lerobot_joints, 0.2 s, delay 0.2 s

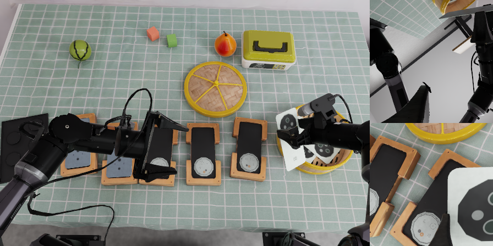R joints -24 79 -55 41 65 -62, 303 -298 171, 44 44 -78, 48 -85 -21, 73. L joints -22 75 -59 -66 63 -49, 207 10 283, 1 -91 -41, 77 -26 59, 94. Camera 9 -4 872, 40 -1 -91, -1 -100 1
{"right_j1.pos": -23.7, "right_j2.pos": 79.1, "right_j3.pos": -55.2, "right_j4.pos": 41.0, "right_j5.pos": 65.5, "right_j6.pos": -61.7, "right_grip.pos": 73, "left_j1.pos": -21.7, "left_j2.pos": 75.3, "left_j3.pos": -58.5, "left_j4.pos": -66.4, "left_j5.pos": 63.3, "left_j6.pos": -48.9, "left_grip.pos": 94}

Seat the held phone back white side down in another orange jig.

{"right_j1.pos": -19.0, "right_j2.pos": 70.1, "right_j3.pos": -51.6, "right_j4.pos": 48.7, "right_j5.pos": 66.0, "right_j6.pos": -78.4, "right_grip.pos": 62, "left_j1.pos": -22.1, "left_j2.pos": 73.6, "left_j3.pos": -58.6, "left_j4.pos": -78.9, "left_j5.pos": 63.5, "left_j6.pos": -46.3, "left_grip.pos": 94}
